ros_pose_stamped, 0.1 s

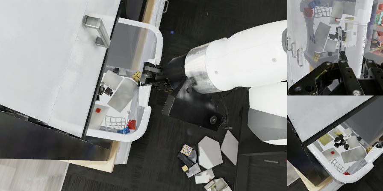R 708 26 257, 60 1 -80, 80 2 60, 23. Camera 679 207 811, 5 -26 -96, -98 -19 0
pose: {position: {x: 0.7084, y: 0.0258, z: 0.2572}, orientation: {x: 0.665, y: 0.677, z: 0.224, w: 0.222}}
gripper: {position: 0.0229}

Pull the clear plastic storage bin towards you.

pose: {position: {x: 0.6819, y: 0.0230, z: 0.2650}, orientation: {x: 0.663, y: 0.675, z: 0.231, w: 0.226}}
gripper: {position: 0.0000}
